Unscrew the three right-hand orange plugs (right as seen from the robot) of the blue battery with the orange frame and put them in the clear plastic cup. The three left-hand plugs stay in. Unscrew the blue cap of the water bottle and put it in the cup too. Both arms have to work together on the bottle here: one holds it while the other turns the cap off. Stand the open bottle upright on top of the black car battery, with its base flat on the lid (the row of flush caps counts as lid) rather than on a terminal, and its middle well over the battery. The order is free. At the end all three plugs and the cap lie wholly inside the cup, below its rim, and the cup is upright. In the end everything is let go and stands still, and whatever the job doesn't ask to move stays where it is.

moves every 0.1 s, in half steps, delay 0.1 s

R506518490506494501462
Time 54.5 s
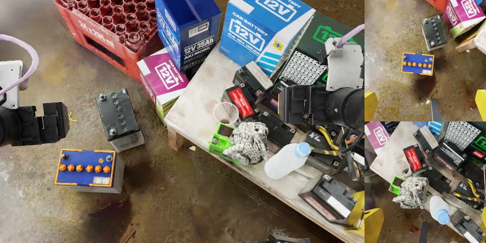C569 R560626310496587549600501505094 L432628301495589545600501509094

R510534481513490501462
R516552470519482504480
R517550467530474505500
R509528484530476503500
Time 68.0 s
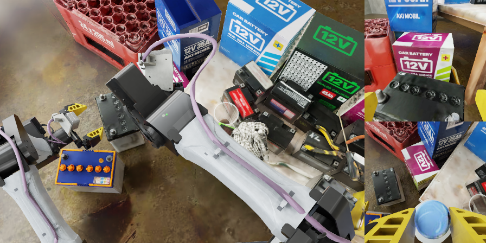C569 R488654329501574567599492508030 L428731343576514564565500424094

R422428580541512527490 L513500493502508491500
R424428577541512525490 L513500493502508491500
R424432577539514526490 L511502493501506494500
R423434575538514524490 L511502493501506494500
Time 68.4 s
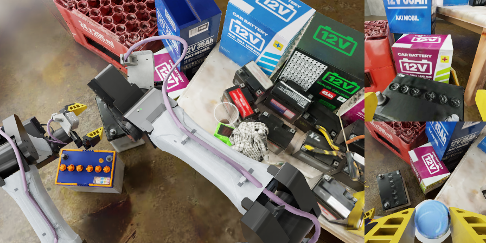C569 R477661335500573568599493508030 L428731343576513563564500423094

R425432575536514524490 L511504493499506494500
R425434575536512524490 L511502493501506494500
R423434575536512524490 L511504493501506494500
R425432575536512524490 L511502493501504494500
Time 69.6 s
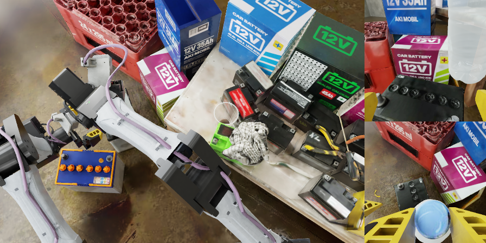C569 R450686348499572569600494507030 L428731343577512563563500423094

R464428556534512521490 L509502494
R466418555534512523490 L509502494
R469414550534512523490 L507502494
R469408550534512523490 L507502494
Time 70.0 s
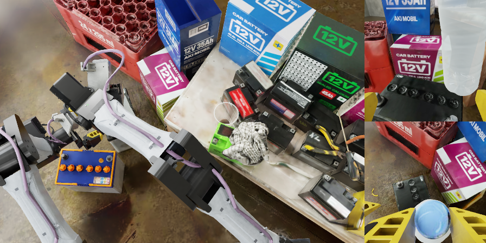C569 R448693349500573569600493507030 L428731342577512563563499422094

R467406551534512523490 L505502495
R469404550535512525490 L505502495
R473406550534512523490 L505502495
R474406549534512521490 L505500497
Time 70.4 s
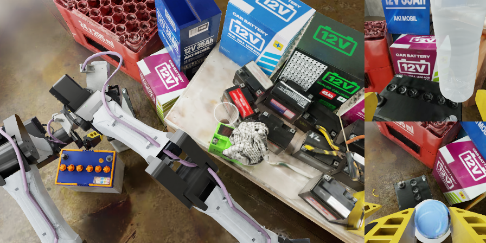C569 R447695350500572569600494507030 L428731342577512562563499422094

R473408550534512521490 L505500497
R473408550534512523490 L505500497
R476400547534512523490 L505500497
R478394546534512523490 L505500497
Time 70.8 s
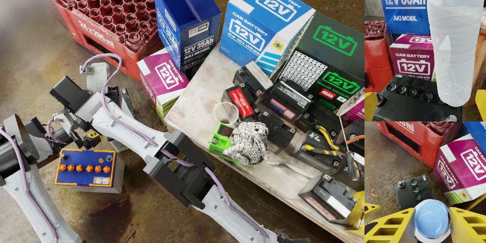C569 R446698350500573569600494507030 L428731342577512562563499422094

R478390546534512523490 L505500497
R480392546534512521490 L505500497
R480392546534512521490 L505500497
R480392546534512521490 L503500497
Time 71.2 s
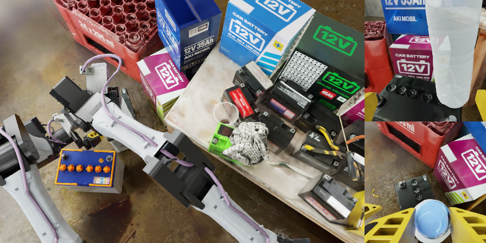C569 R445697350500572569600495506030 L429731342577512562563499422094

R480392546534510521490 L503502497
R480392546534512521490 L503502497
R480392546534512521490 L503502497
R480392546534512521490 L503502497
R480392546534510521490 L503502497
R480392546534510521490 L503502497
R480392546534510521490 L503502497
R482394545534512521490 L503502497
R482394545534512521490 L503502497
R483396543531510519490
R482400539529510520490
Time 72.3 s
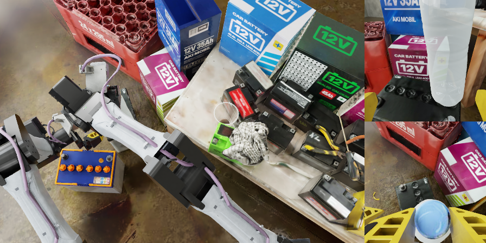C569 R445696351500570571600495505030 L429731342578511562562499422094

R482402539527508518490
R484402537527508518490
R484404537527508518490
R486408536526508516490
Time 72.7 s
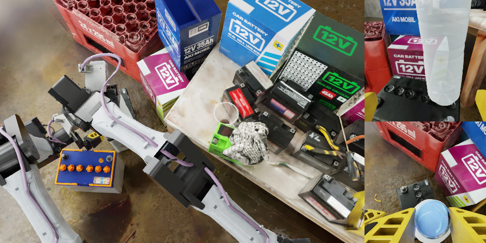C569 R445696351499570571600496505030 L429731342578511562562498422094

R486408536526508516490
R484408539529510518490
R482408539532512521490
R481410541534512523490
R481410543534512523490
R481416543534512523490
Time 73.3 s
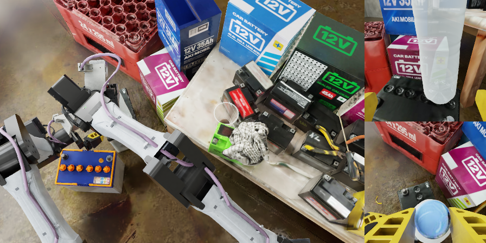C569 R444694353498568574600498504030 L429731342578511561562498422094

R485422541534514523490
R488430538531514519490
R490436535529512518490
R491440533526512516490
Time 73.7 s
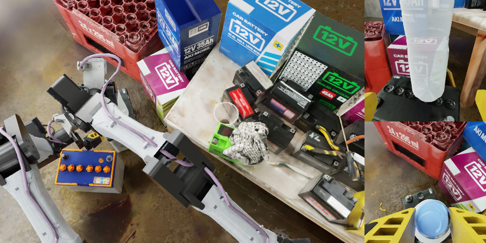C569 R443693354497565576600500503030 L429731342578511561562498422094

R491448531526510516490
R491450531524510517490
R491452531524510515490
R490456527522508513490
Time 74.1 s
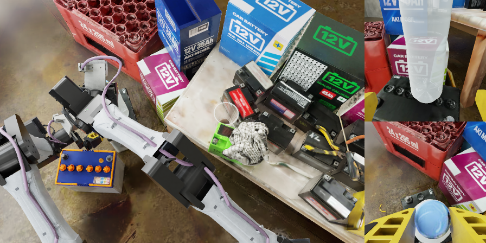C569 R443695354498564577600500503030 L429731342578511561562498422094

R491466523517508512490
R494476518514506509490
R495486515512506506490
R497490513510504506490
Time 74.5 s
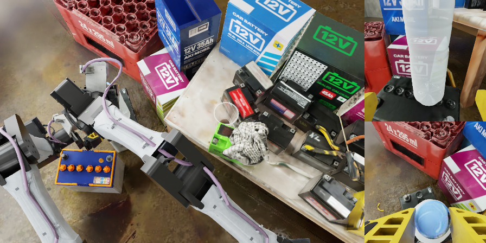C569 R444698354499565576600499503030 L429731342578511561562498422094

R494488512508504506490
R496496509505502505490
R496496509505502505490
R497502507505502503490
R499508504503502503490
R499512502500500502490
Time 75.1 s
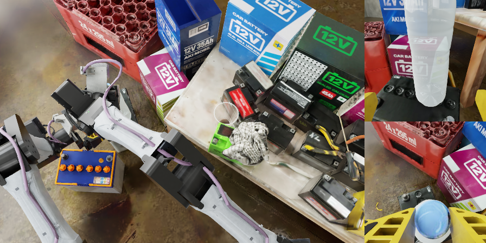C569 R444698354499564576600499503030 L429731342578511561562498422094

R500518502
R502524500498500500490
R502522500
R502522500
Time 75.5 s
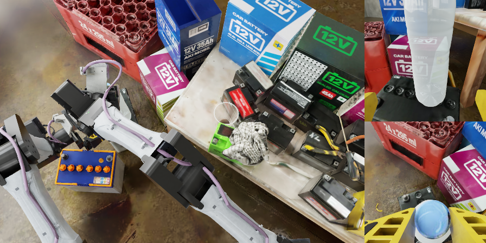C569 R444698354499564577600499503030 L429731342578511561562498422094

R502522500
R502522500
R502522500
R502522500
R502522500
R502522500
R501512498 L515502511500504500494
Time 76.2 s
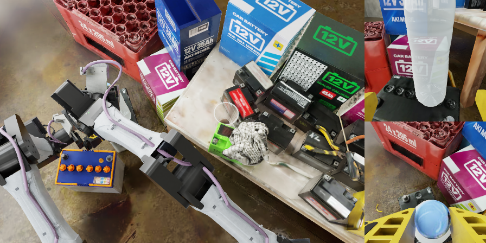C569 R444698354499564577600499502030 L429731342578511561562498422094

R500502498 L532504523500508500494
L549508534500512500500
L554508539500514500500
L535504529500508500500
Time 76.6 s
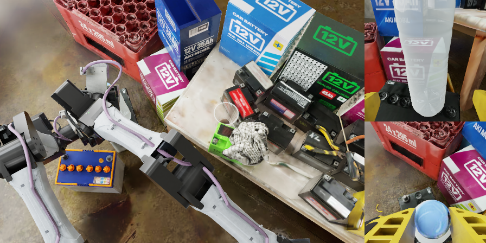C569 R444698354499564577600499502030 L437733346582511556556498417089

L524502525500504500500
L520502522
L516502523500500502500
L516500523
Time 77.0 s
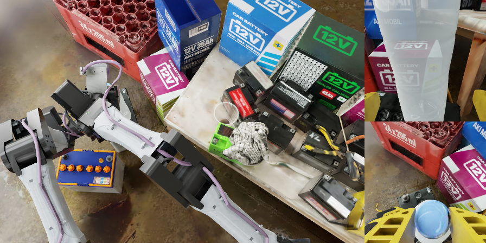C569 R444698354499564577600499502030 L441733348585510552553497415089

L514498525
L509500522501498504500
L507504521
L505506519499496504500
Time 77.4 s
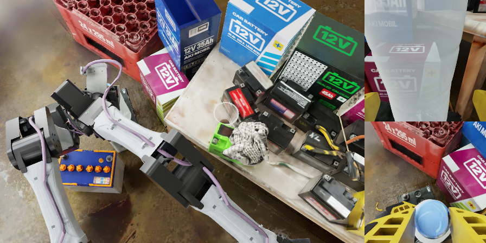C569 R444698354499565576600499502030 L445733350586509550550497414089

L505506519499494504500
L506506519501494504500
L502504518501494504500
L497502515501494506493
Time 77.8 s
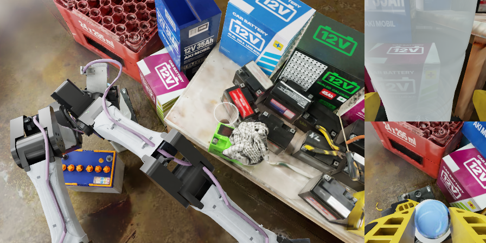C569 R444698354499565576600499502030 L447734351587509549549496413089

L491500516501492506493
L489500515501492506486
L489500515501492506486
L491498514501492506486
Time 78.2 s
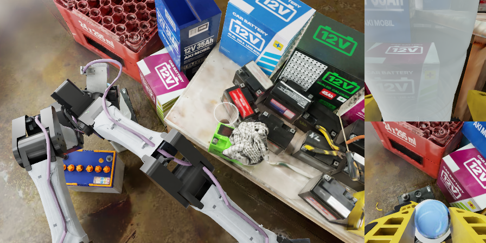C569 R444698354499565576600499502030 L447734352587510549550497413072

L492498510501494504486
L494498508501496504486
L497498503500498502486
L496498501500498500486
